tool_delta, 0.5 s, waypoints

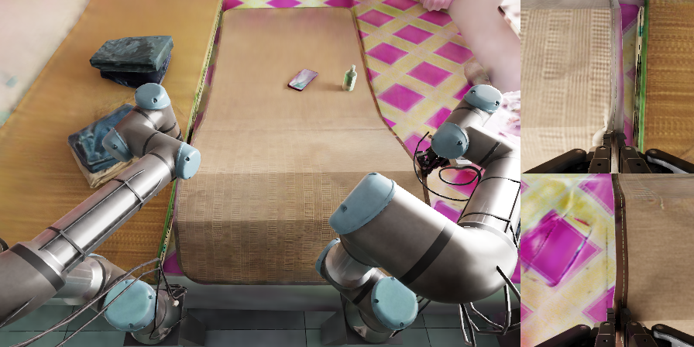R 519 823 537, 0 100 1, -100 0 1, 9. L -267 821 552, 0 100 1, -100 0 2, 8. Camera 1053, -1 84 54, 100 1 0

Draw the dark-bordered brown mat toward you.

R518499479500500500491 L518500479500500500492
